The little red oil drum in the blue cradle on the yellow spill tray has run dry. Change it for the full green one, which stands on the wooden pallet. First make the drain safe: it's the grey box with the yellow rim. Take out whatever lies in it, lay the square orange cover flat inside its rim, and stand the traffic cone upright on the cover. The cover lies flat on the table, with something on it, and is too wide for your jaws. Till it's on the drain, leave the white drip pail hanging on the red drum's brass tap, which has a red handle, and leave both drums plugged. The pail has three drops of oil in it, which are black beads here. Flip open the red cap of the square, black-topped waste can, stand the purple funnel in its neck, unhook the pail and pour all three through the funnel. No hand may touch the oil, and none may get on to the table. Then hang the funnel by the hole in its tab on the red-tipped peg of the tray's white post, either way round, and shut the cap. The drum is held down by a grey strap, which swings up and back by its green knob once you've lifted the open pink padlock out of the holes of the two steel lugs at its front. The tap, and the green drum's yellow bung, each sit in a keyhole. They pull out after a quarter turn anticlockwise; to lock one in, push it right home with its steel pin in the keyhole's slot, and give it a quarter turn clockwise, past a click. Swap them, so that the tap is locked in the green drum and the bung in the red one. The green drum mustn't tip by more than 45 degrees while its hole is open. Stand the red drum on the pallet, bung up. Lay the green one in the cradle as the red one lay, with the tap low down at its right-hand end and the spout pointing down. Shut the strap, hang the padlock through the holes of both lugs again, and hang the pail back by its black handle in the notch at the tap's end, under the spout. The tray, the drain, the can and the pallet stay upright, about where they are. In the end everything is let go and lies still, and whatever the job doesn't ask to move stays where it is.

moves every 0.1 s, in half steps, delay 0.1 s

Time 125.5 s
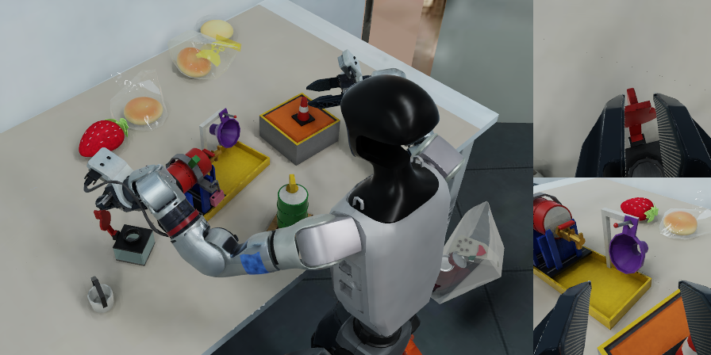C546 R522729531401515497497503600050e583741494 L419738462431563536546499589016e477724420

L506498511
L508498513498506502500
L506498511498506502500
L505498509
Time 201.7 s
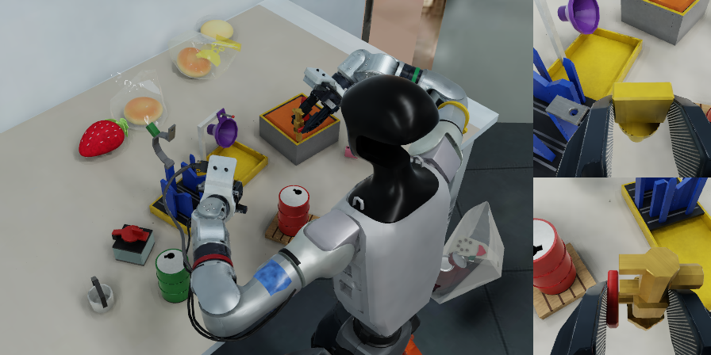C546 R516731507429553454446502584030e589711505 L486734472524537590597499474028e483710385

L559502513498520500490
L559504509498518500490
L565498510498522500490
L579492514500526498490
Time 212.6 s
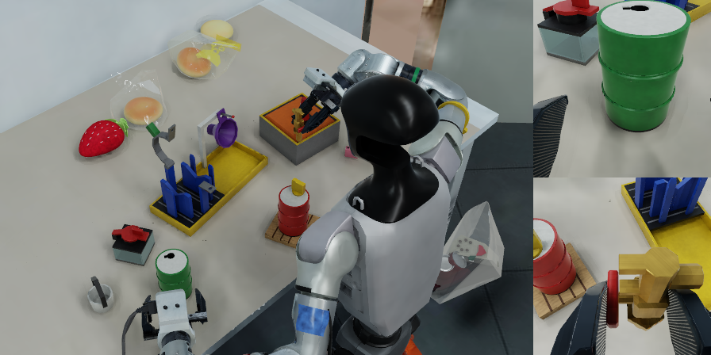C546 R516731507429553454446502584030e589711505 L457757423487520597599499513081e509735373

L503504496
L503504496
L503502496
hold
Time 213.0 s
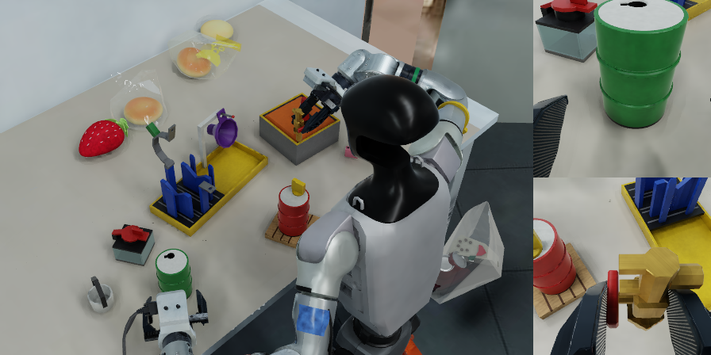C546 R516731507429553454446502584030e589711505 L458758423488521597599498513081e509735372

hold
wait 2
L496516526
L496530544
L498534542
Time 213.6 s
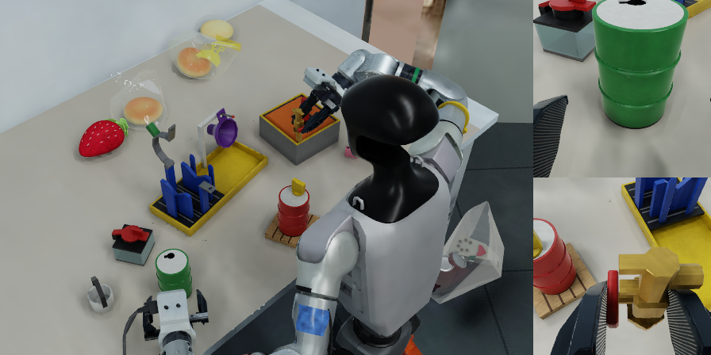C546 R516731507429553454446502584030e589711505 L457759426488520597599499512081e509735374

L501530536
L499522536
L498518538
L502514527
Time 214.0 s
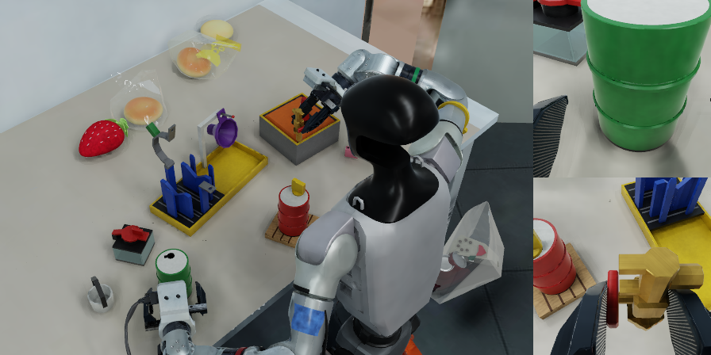C546 R516731507429553454446502584030e589711505 L457763431488521597599499513081e507738376

L503512523
L503510523
L502508525
L501508522
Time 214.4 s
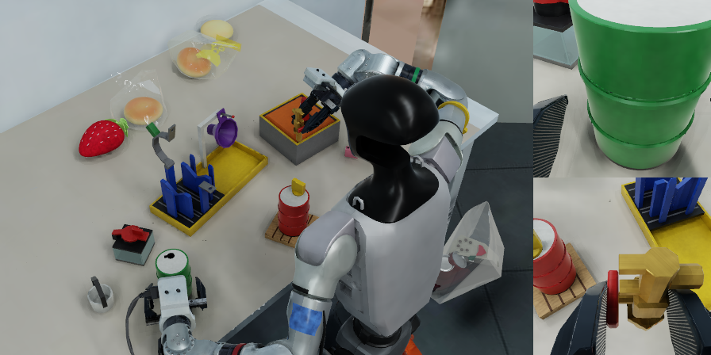C546 R516731507429553454446502584030e589711505 L456764435488522597599499513081e506739378

L501508522
L501508520
L501508518
L502508512
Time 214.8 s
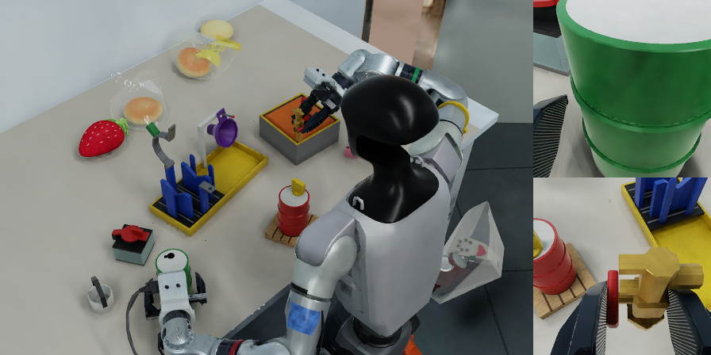C546 R516731507429553454446502584030e589711505 L456765438488522597599499513081e505740379

L503506508
L503504507
L503502507
L503502507
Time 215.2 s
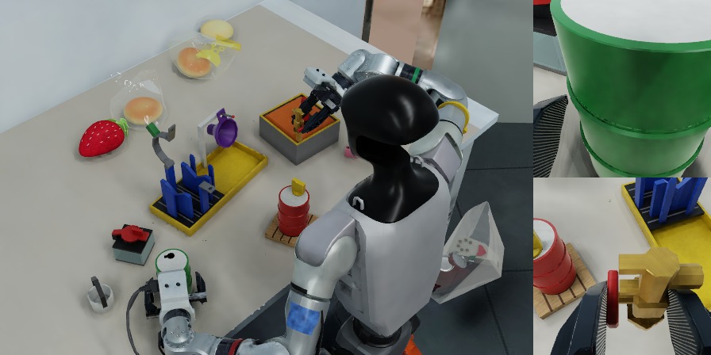C546 R516731507429553454446502584030e589711505 L456765438488522597599499513081e505740380

L503502505
hold
hold
hold
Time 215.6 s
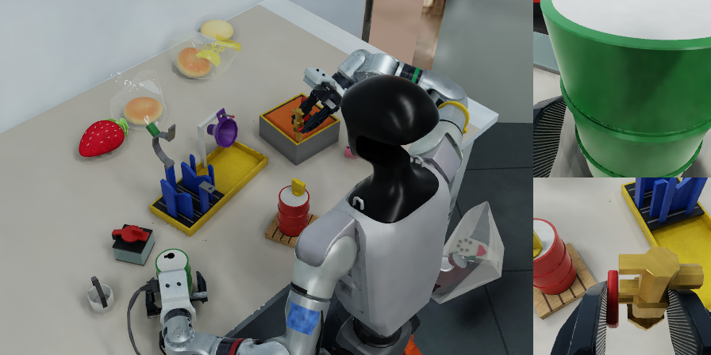C546 R516731507429553454446502584030e589711505 L456766439488522597599498513081e505741380

L500498500502500500470
L500498500502500500470
L500498500500500500482
L500500500500500500488
